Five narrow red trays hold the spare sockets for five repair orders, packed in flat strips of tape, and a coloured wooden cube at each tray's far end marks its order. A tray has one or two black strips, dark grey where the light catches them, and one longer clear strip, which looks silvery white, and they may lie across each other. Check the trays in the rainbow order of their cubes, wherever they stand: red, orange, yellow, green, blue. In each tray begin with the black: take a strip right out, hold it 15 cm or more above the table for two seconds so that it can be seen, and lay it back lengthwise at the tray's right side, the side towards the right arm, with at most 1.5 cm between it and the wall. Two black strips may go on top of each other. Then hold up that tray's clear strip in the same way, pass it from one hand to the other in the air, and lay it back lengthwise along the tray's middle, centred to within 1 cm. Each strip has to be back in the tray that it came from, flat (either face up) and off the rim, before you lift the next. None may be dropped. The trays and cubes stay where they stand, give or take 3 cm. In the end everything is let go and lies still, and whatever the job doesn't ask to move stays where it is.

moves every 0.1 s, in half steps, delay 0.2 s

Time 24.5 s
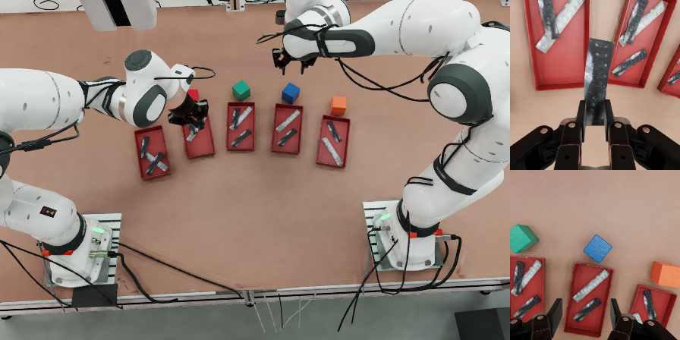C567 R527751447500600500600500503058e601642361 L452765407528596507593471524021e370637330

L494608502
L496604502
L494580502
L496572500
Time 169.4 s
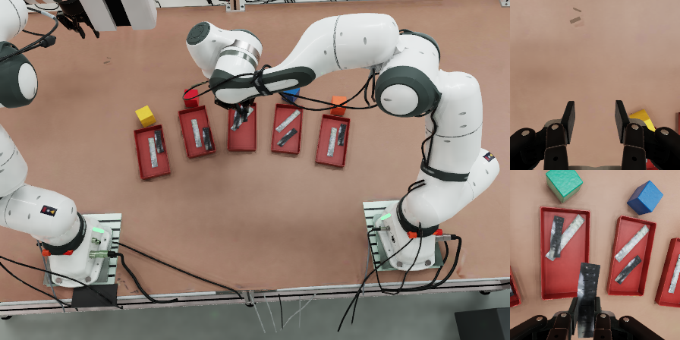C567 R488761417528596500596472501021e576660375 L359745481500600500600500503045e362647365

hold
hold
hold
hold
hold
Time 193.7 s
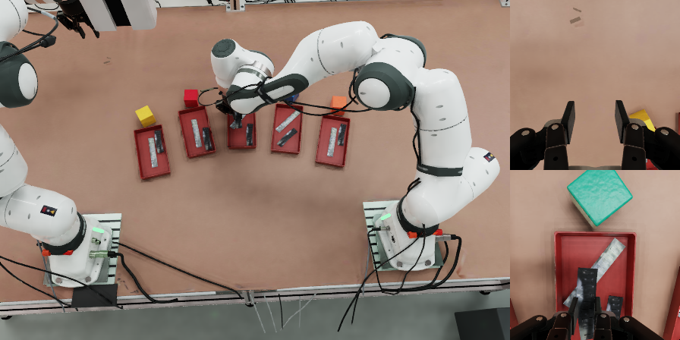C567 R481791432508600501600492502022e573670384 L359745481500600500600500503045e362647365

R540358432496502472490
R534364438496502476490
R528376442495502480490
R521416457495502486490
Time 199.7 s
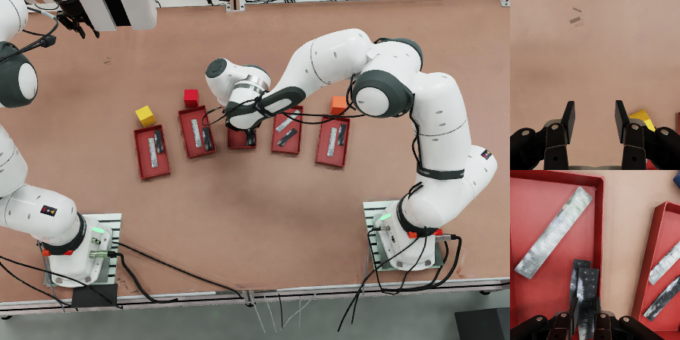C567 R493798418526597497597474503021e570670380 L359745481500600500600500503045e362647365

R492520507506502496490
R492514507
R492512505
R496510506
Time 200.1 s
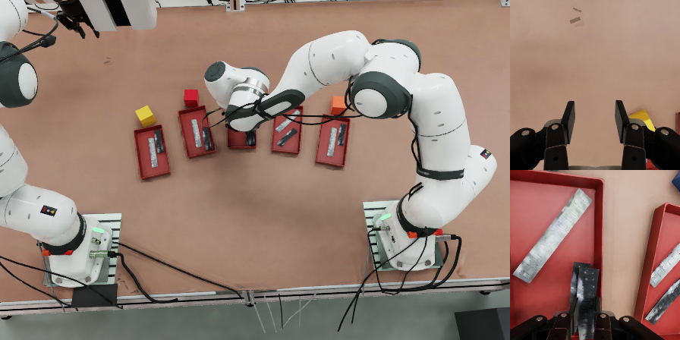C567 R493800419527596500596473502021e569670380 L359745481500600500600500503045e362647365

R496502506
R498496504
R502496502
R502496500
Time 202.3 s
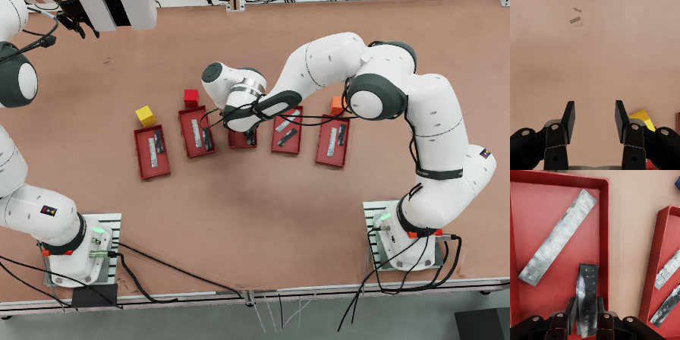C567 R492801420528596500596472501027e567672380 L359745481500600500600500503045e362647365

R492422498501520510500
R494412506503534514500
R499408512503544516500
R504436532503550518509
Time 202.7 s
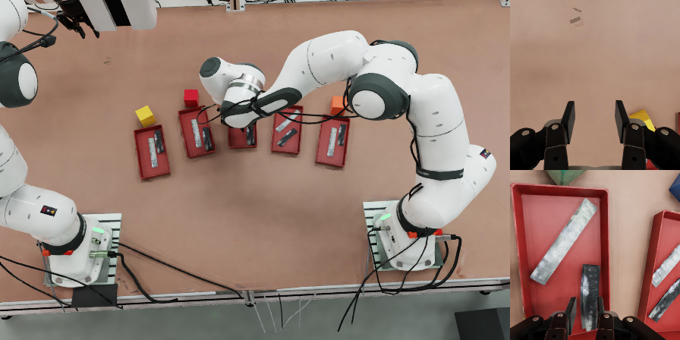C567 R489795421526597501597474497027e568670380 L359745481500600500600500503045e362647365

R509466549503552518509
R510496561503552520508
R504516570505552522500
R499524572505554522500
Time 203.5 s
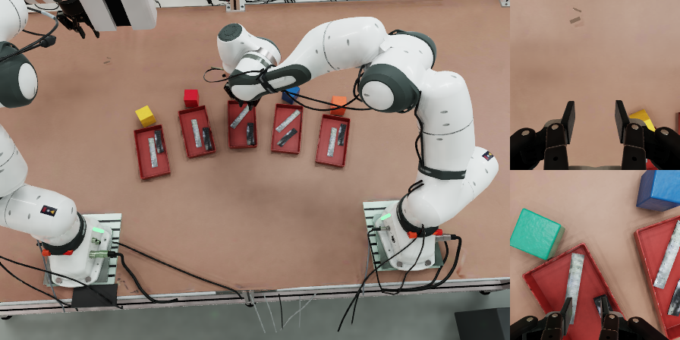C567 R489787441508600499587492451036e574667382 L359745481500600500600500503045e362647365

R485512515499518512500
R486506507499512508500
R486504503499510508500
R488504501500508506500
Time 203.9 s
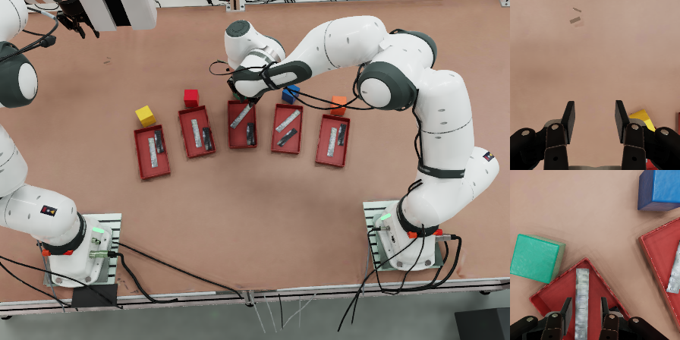C567 R489789444505600499582495443036e575668384 L359745481500600500600500503045e362647365

R488504501500508506500
R492504501500506506500
R496506502
R498504500
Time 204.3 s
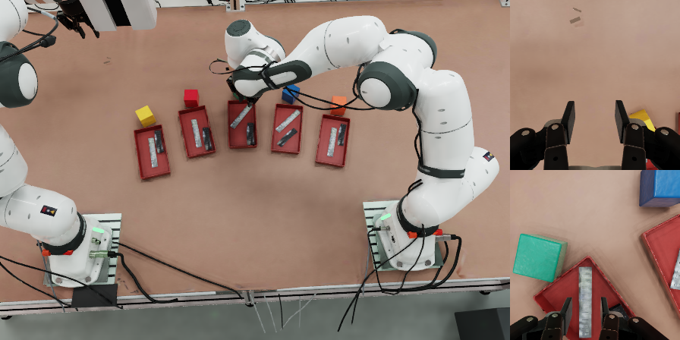C567 R488789444503600498581497441036e575668384 L359745481500600500600500503045e362647365

R502504498
R502502496
R502500496
R502498496
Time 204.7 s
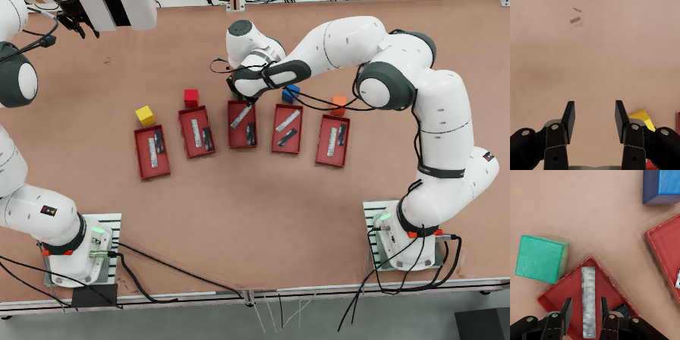C567 R487790445501600498580498440036e575669384 L359745481500600500600500503045e362647365

R502498498
R504498498
R504498500
R504498500
R502496500
R502496498
R502496498
R502496498
R502496498
R502496498
R502496498
R502496498
R500512498
R498530498500498498500
R498546500
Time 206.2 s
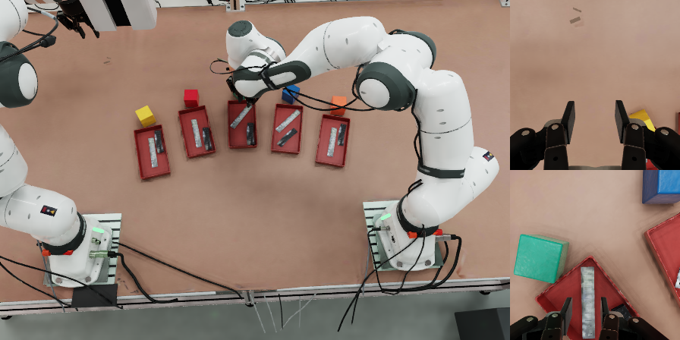C567 R488790444501600498580498440036e575669384 L359745481500600500600500503045e362647365

R494554502500496500500
R492558505
R489556509
R491550511
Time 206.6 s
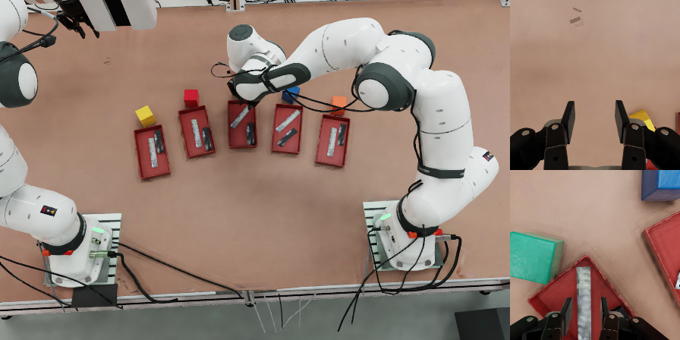C567 R488794443502600498580498441036e574669384 L359745481500600500600500503045e362647365

R491540511
R491530511
R489524511
R489520511
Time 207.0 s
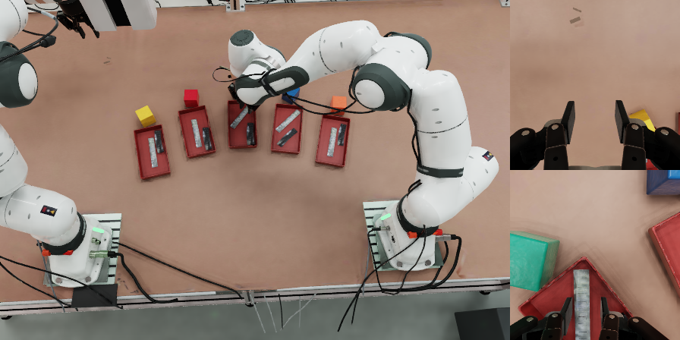C567 R488798443501600498580498440036e573671385 L359745481500600500600500503045e362647365

R489520511
R491520511
R491520511
R491522511
R489524513
R491522511
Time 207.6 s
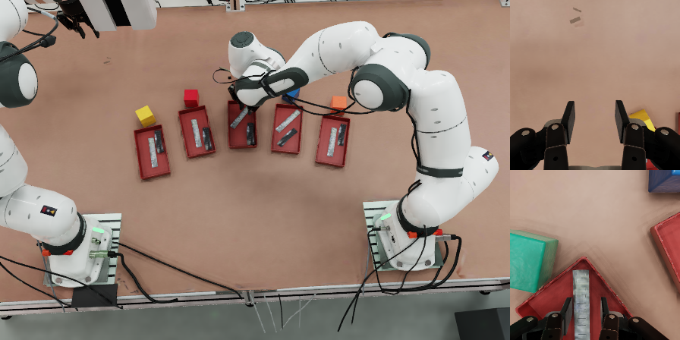C567 R488800443501600498580498440036e573672386 L359745481500600500600500503045e362647365

R495520510
R498514508
R498506508
R498502508
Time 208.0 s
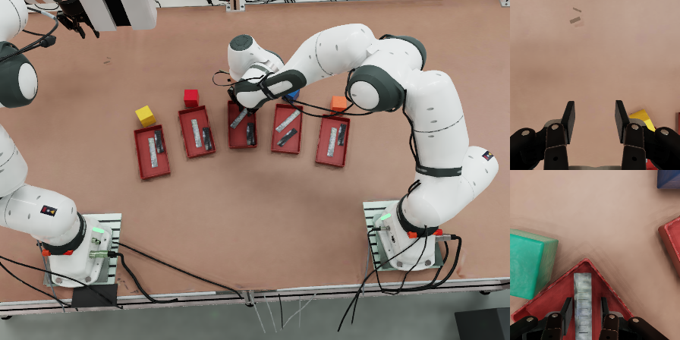C567 R488803443501600498581498441036e572674387 L359745481500600500600500503045e362647365

R498502508
R498502508
R498502508
R498502506
R500502504
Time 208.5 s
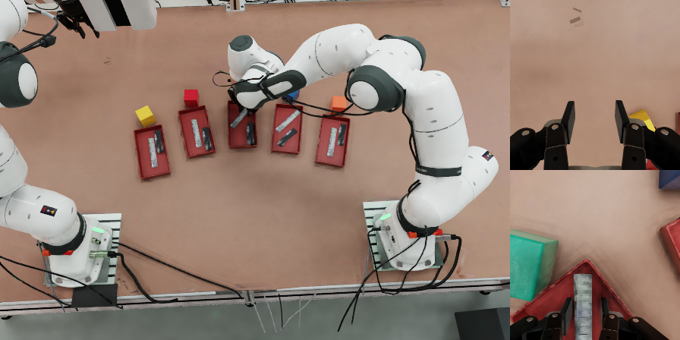C567 R488804443501600498581498441036e572675387 L359745481500600500600500503045e362647365

hold
hold
hold
hold
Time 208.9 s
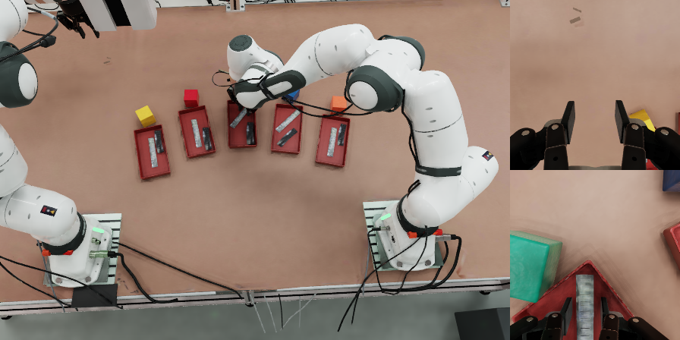C567 R487804444501600499581498441036e571675387 L359745481500600500600500503045e362647365

R502500498500500498464 L517502491504502500513
R502498498500500498464 L533504480508502501513
R502498498500500498466 L565506462514504499512
R504498496498500498481 L588508441518506499500
R504498496498500498481 L611506417522506497500
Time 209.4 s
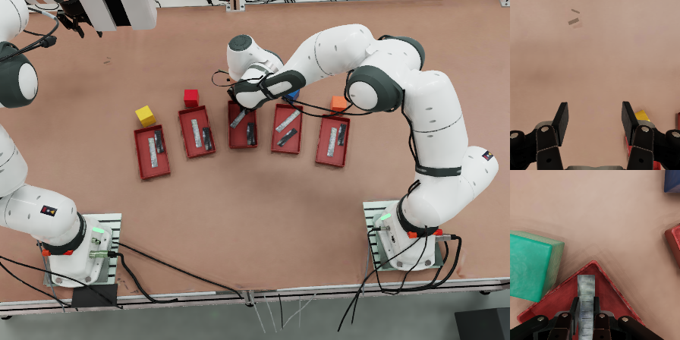C567 R487803444501600499581499442019e571675387 L361746482500600501600500502058e362647364

R504498496498500498481 L623502399526506498500
R504480496 L625500390528506500500
R504462496 L626500384530508500500
R502420496500492500490 L624502384530508500500
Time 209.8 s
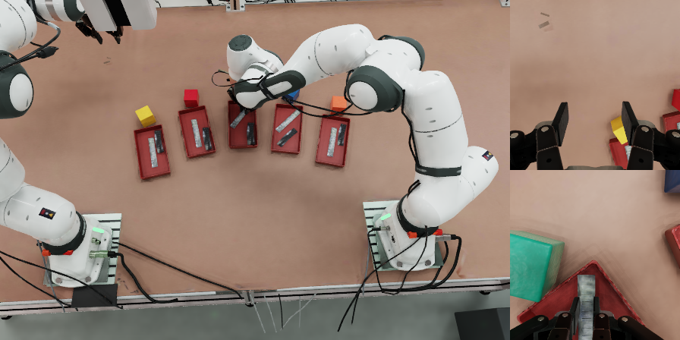C567 R487803444501600499581498442019e571675387 L377748476503599511600497498058e364643356

R502380496500484500490 L621504385530508498500
R508338497500472502490 L619504387530508498500
R516314495498464502490 L619504391530508498500
R538312506498460504490 L621504393530508496500
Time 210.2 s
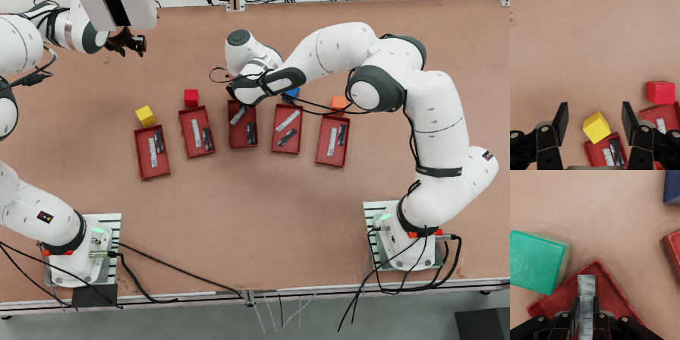C567 R486794446502600500585498448019e573671385 L400750462505597525600497492058e363638343

R555324515496460504490 L621504393530510496500
R559360516496466504490 L621502395530510494500
R557392512494472504490 L621502395530510494500
R538434496494484504490 L621500397530510494500
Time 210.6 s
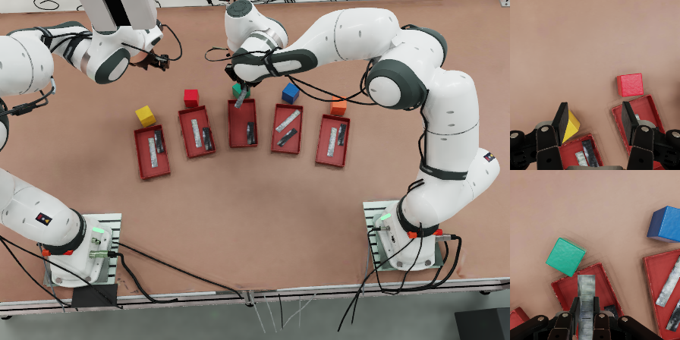C567 R490772450502600502594499465019e579663382 L417752452506593537599498488058e364637337

R521464483494492504490 L621500399528510494500
R510482475494496504490 L618500403528510494500
R506488470494498504490 L616500407528510494500
R506488470494500504490 L618502411528510494500
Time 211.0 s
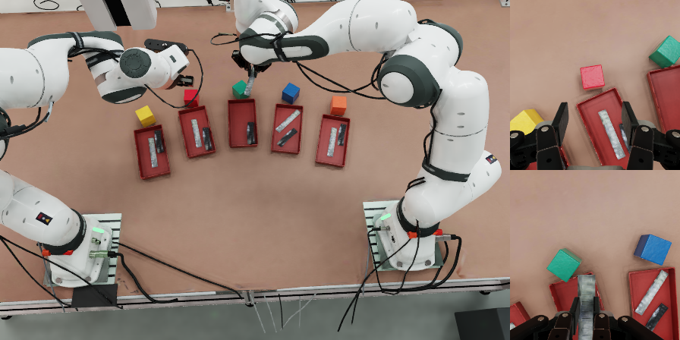C567 R495763455502600502597499474019e583659380 L437754439510586550598499483058e366637334

R508486472494502504490 L621504417528508494500
R509486479 L629506428528508496500
R511484485 L641512431526510496500
R511488491 L649520449518508495500
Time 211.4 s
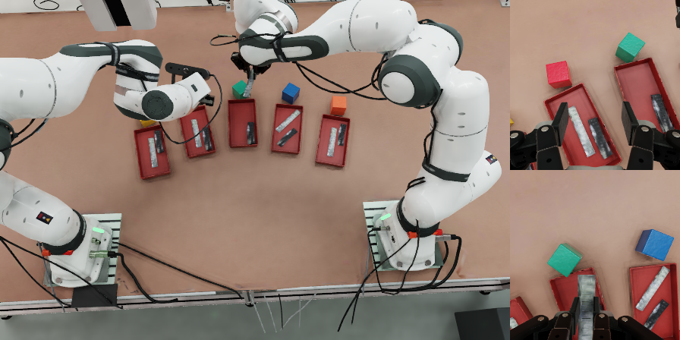C567 R494763452501600500597499474019e584659380 L454754426514578562598500478058e369637333

R506492494 L654526466508506497500
L640530501502504496500
L626534528
R496506504 L595538550
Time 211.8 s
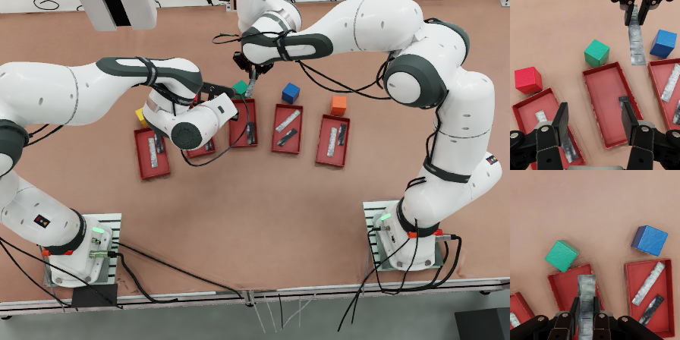C567 R496760451500600500597500474019e585657379 L474753418516571569597502475058e376639337

R496504504 L572536559
R496504506 L553532557
R496504506 L541524553502506500500
R496504506 L531516544502506500500
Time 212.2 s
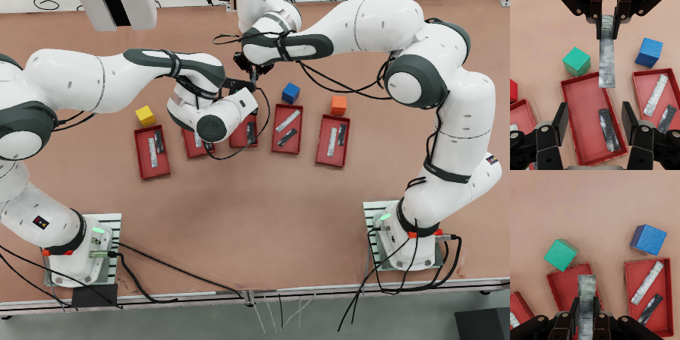C567 R496760450501600499597499474019e585656378 L486757426517571568597500477058e384645348

R496504506 L530512536502508500500
R496504506 L526510528502508500500
R496504506 L525510522502508500500
R496504506 L523510515502508500500
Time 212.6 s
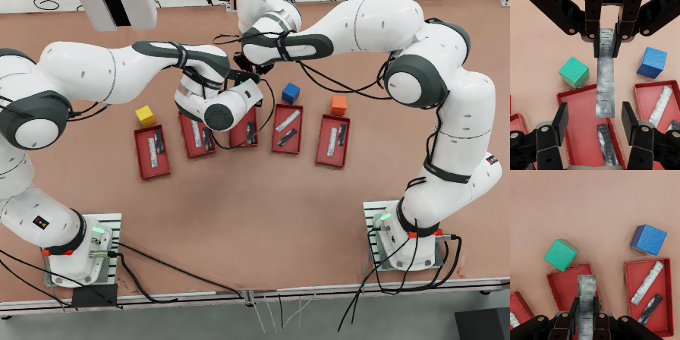C567 R496760450501600499597499474019e585656378 L489759434516572568597500477058e387649354

R496504506 L523510513502508500500
R494502506 L520510505502508500500
R494502506 L518508499502508500500
R494500506 L516508493502508500500
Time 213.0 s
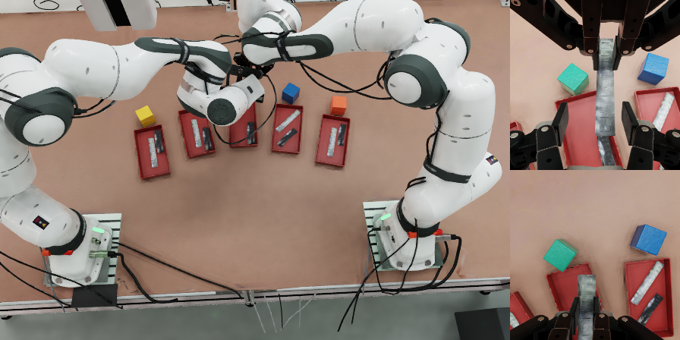C567 R496761450501600499597499474019e585656378 L490760438516572568597500477058e388650357

R496500504 L515506491502508500500
R496500502 L515504491502508500500
L515504491502508500500
L513504491502506498500
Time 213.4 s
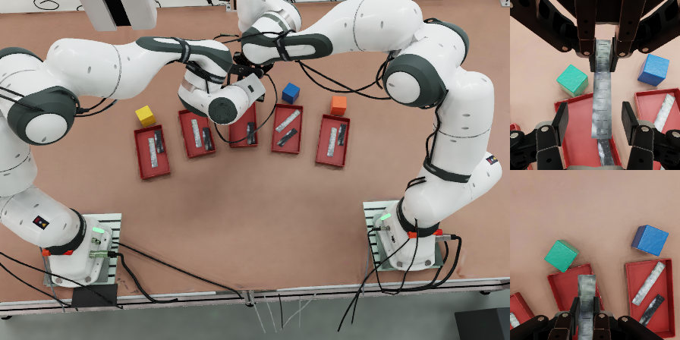C567 R496761451500600499596499474019e585657379 L490760439516572568597500477058e389651358

L513504491
L509504491
L506502492
L502500496e496500506
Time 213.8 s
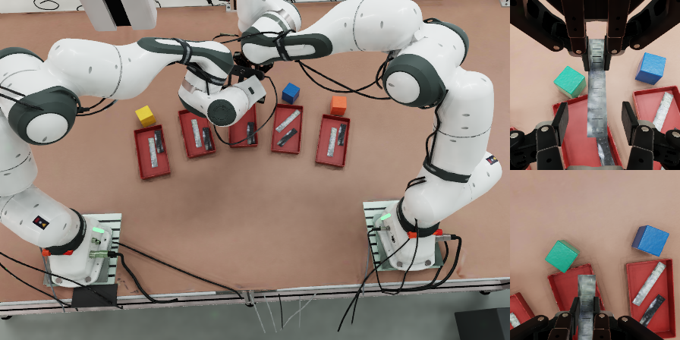C567 R496761451500600499596500474019e585657379 L492761438518571568597501474058e389651358

Le494500508
hold
L492498507
L492500507
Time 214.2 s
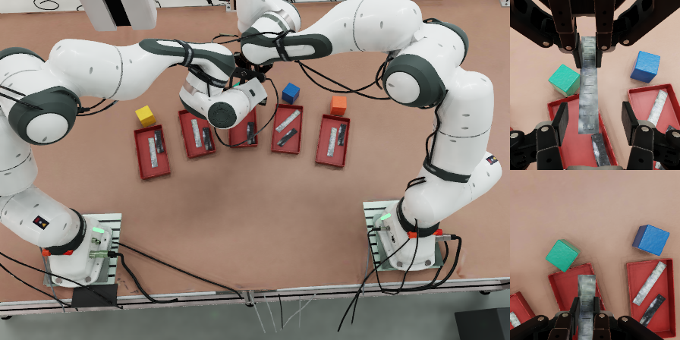C567 R495761451500600499597500474019e585657379 L493761437519571568596499473058e389651358

L494500506
hold
hold
hold
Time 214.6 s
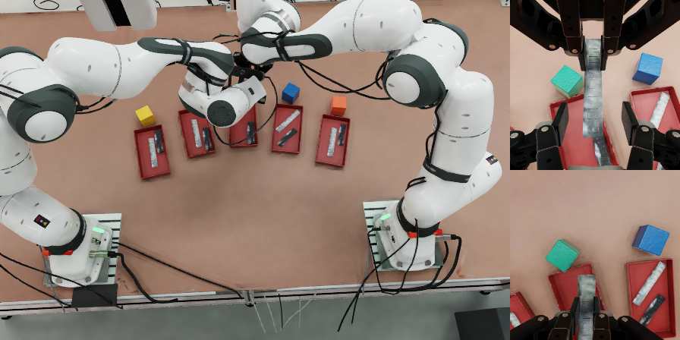C567 R495761451500600499597500474019e585657379 L492761438518571568597500474058e388651359

hold
hold
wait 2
L498500500500502500460
L498500500500502500460
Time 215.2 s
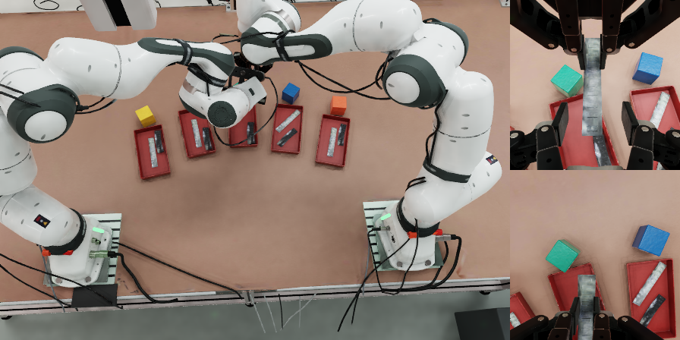C567 R495761451500600499597500474019e585657379 L492761437518571568597500474058e388651359

L498500500500500500460
L500500498498500500462
L502500498498500500479
L502500496498502500481
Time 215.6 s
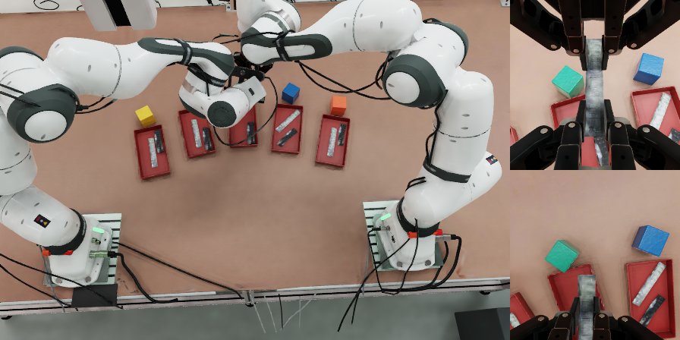C567 R496761451500600499597499474019e585657379 L492761438518570569597500474020e388651359

L502500496498502500481
L502500496498502500481
L502500496
L502500496
L502500496
L502500496
L502500496
L502500496
L502500496
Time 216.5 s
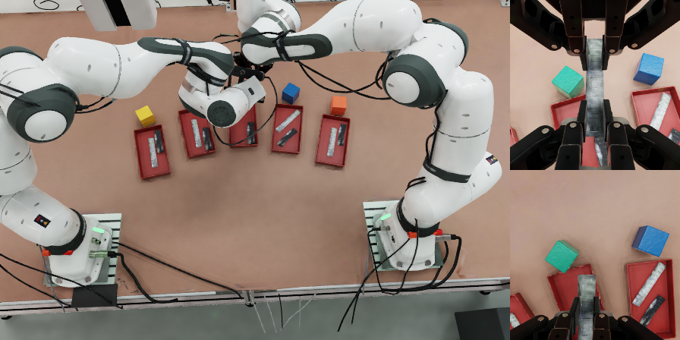C567 R496761451500600499597499474019e585657379 L492761438518570569597500474019e388651359

L502500496
L502500496
L502500496
hold
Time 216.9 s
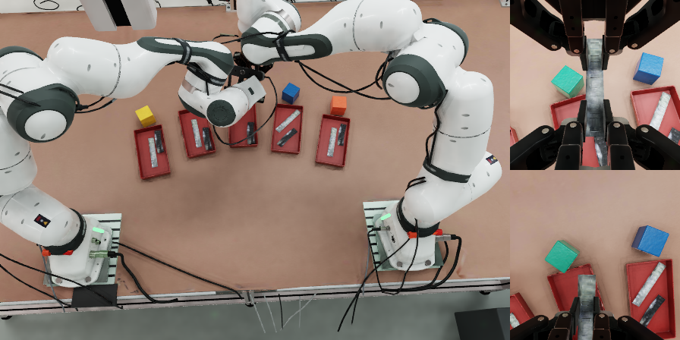C567 R496761451500600499597499474019e585657379 L492761438518571568597500474019e388651359

hold
R500498500500500500526
R500498500500500500526
R500498500500500500526
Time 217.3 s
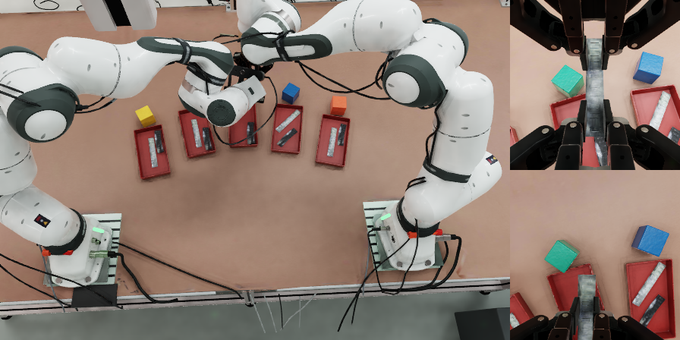C567 R496761451501600499597499474019e585657379 L492761438518571568596500474019e388651359

R500498502500500500518
R504498502500500500505 L492498505
R506498504 L489500509502494502490
R508500502 L487500509502494502490
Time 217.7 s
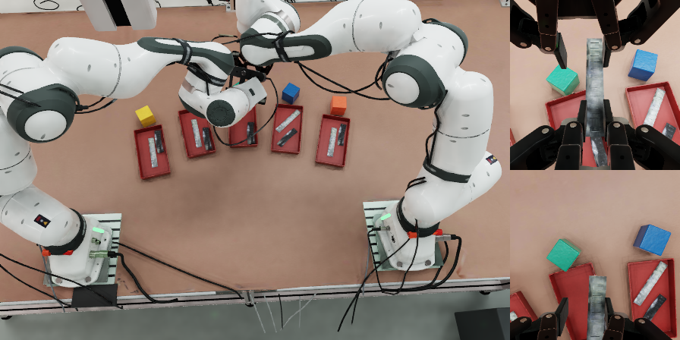C567 R495761451500600500597500474045e585657379 L494761436520571567596499472019e388651359

R508500502 L489498509
R508500502 L494498508
R506500500 L496498504
R504500500
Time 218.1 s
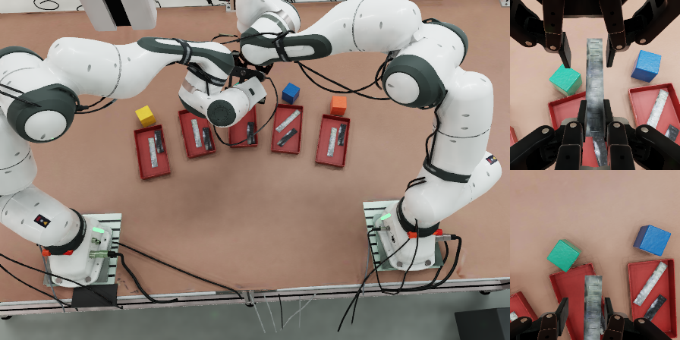C567 R495761451500600500597500474044e585657379 L493761437519571568596500473019e388651359

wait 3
R504478504
R505458510
R531432524500496500500
R552414535500490500500
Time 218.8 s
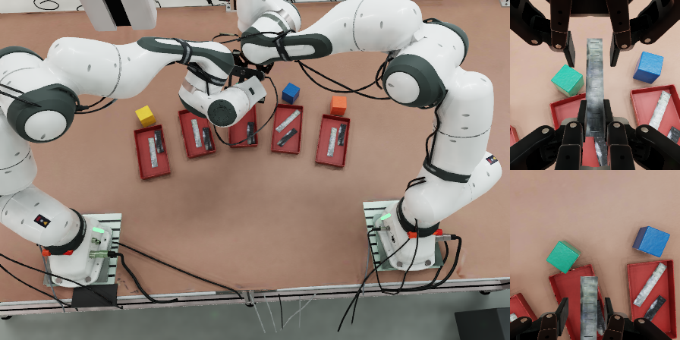C567 R495760452500600500596500474044e585657379 L492761438518571568597500474019e388651359

R588426540498482500500 L495514492498494498490
R612446537496476500500 L491528483496490496490
R624466532496472502500 L482556467492480494490
R631482524496470502500 L475582450489474491490
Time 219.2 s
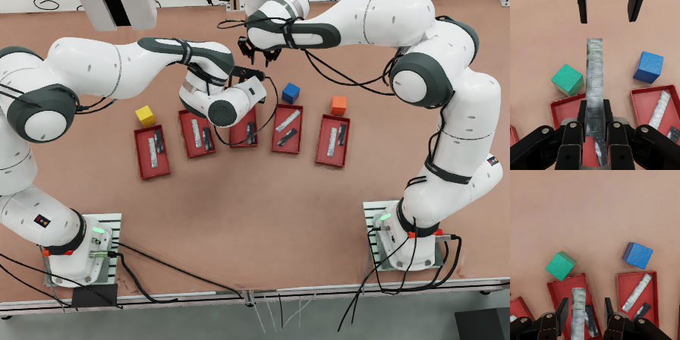C567 R503750458501600502598500478044e589654377 L492761437518571568597500475019e389651359

R631488518496470502500 L468612438485466491490
R625486516496470502500 L464630432483462489490
R603486513498476504500 L468636440483466489490
R586488509500480504500 L473636450485470491490
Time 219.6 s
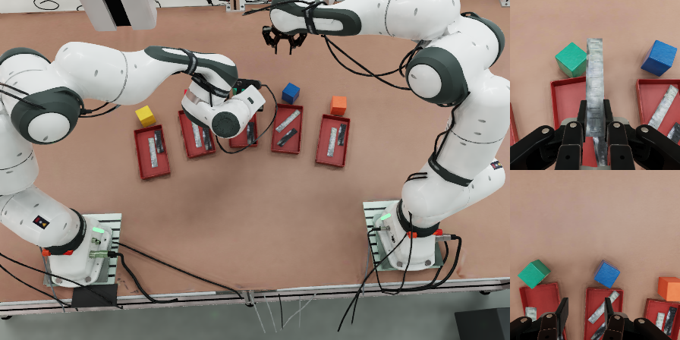C567 R523747465502600500600498493044e596650375 L489770431512573567599495489019e391653359

R550492499500486504500 L482618469490482493490
R523496491500492506500 L491602483494490496490
R503500488500494506500 L500578496
R497500490500496506500 L508560502
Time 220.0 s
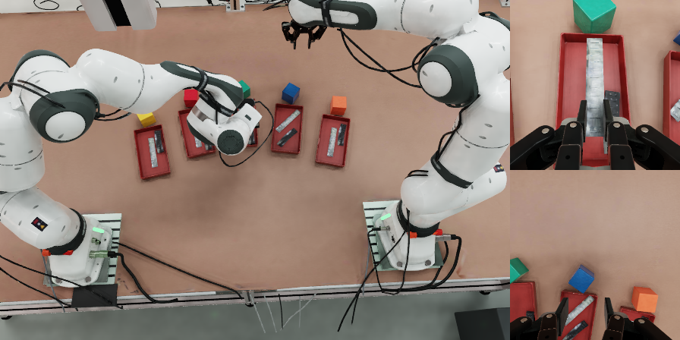C567 R536745469503600500600497502044e601647373 L484788423504578562600491504019e396658362

R497500492500498506500 L514544507
R497498492 L516536507504504496490
R498498494 L516526507504504496490
R502498496 L514518505504504498490
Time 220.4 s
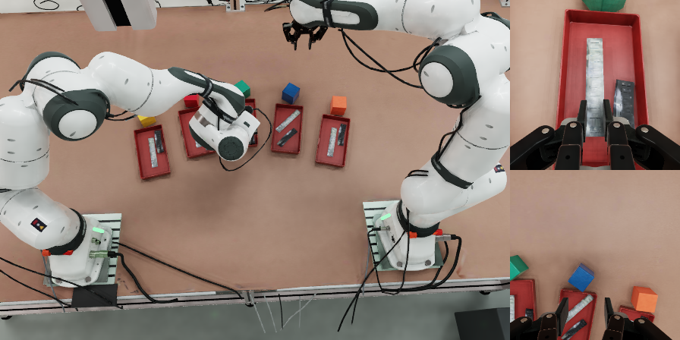C567 R536745468501600499600499503044e601647372 L483797422503579561599491506019e399662365

L514514505
L512510505502504496490
L512510505502504496490
R496500500 L512510505
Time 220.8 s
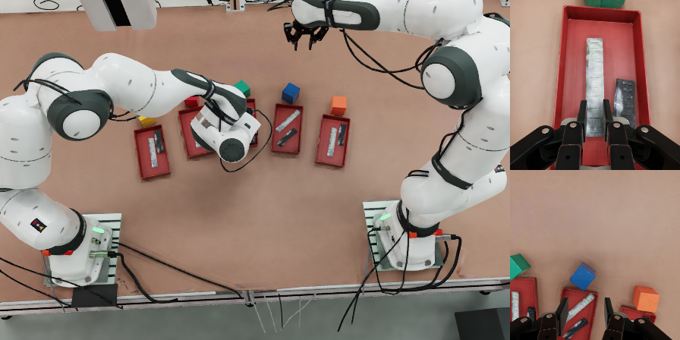C567 R536745467500600500600500503044e602646371 L483798422503578562599491506019e400663366

L510512503
L508510501
L506508500
L504502500
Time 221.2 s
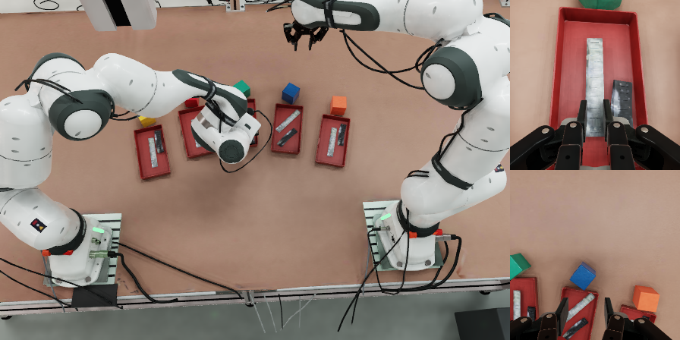C567 R536745467500600500600500504044e602646371 L484799423504578563599490505019e400664366

hold
hold
L500496498
L498498498
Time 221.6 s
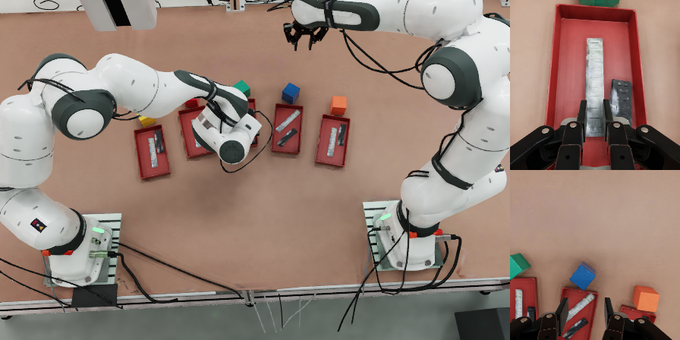C567 R536745467500600500600500504044e602646371 L485800423505578563599490505019e401665367

L496498498
L496498500
L496498500
L496498500
L496498500
L496498500
L496498498
L496498498
L496498498
L496498498
L496498496
L496496498500500500514
L496496498500500500507
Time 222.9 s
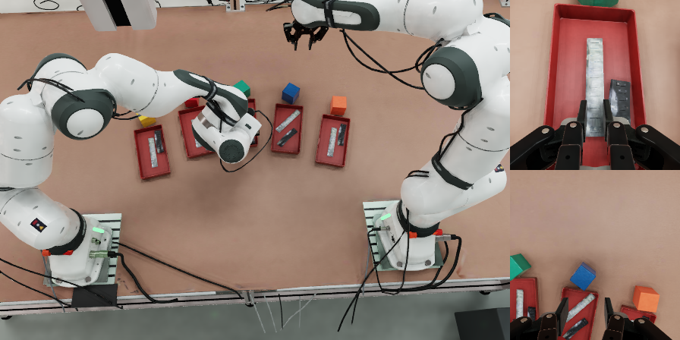C567 R536744467500600500600500504044e602646371 L485800423505578563599490505019e400665367

L498494500500500500507
L498494500
L498476500
L498456500
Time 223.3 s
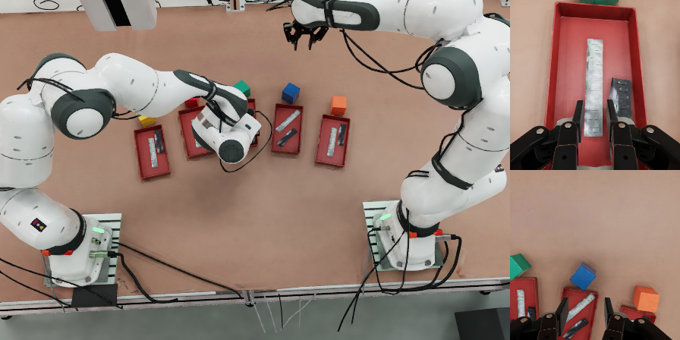C567 R536744467500600500600500504044e602646371 L485800423505578562599490505026e400665367

L496418500492502501500
L492386499482502505500
L458374523470502506500
L427372548463502508500
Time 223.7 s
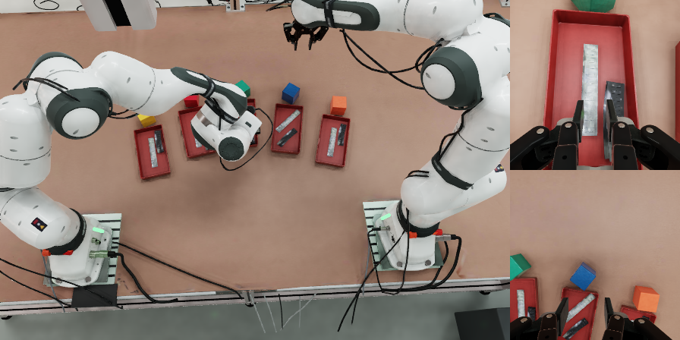C567 R536744467500600500600500504044e602646371 L486795423506579561599489504026e398662366

L393392571460502505532
L375414580456504505532
L373432580454504505529
L379440577454504503515
